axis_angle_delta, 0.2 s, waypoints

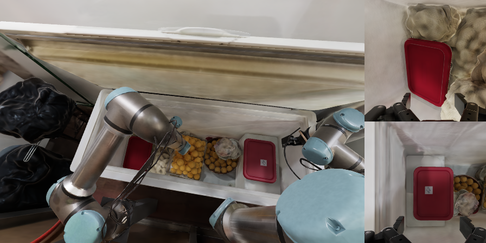R 427 -486 660, -4 1 -100, 2 100 1, 88. L 443 285 309, -31 59 -74, 6 -77 -64, 74. Camera 182 -47 1456, 36 12 -92, 15 -99 -7

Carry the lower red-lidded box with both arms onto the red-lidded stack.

right position: 0.0 0.0 0.0
left position: -0.2 1.7 -2.0; rotation: 0.98 -0.03 0.17 3.0; gripper: 7.4
